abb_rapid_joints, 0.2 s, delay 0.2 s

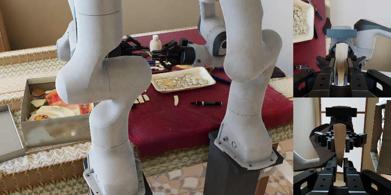R joints 33 25 -43 -151 87 62 -126, 337 -37 220, 1 99 17, 1 17 -99, 10. L joints 1 1 0 -154 -85 99 20, 366 -1 227, 0 -98 -17, -1 -17 98, 16. Camera -778 377 807, 79 -27 -55, -32 -95 0
T_ROB_R: MoveAbsJ [32.9,25.2,-43.3,-151.2,87.1,62.3,-126.3], vmax, fine, tool0;
T_ROB_R: g_MoveTo 10.2;
T_ROB_L: MoveAbsJ [0.7,1.5,0.2,-153.5,-85.2,99.0,19.9], vmax, fine, tool0;
T_ROB_L: g_MoveTo 16.3;

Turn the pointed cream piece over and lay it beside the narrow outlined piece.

T_ROB_R: MoveAbsJ [32.9,25.0,-43.3,-151.3,87.2,62.5,-126.1], vmax, fine, tool0;
T_ROB_R: g_MoveTo 0.4;
T_ROB_L: g_MoveTo 4.7;
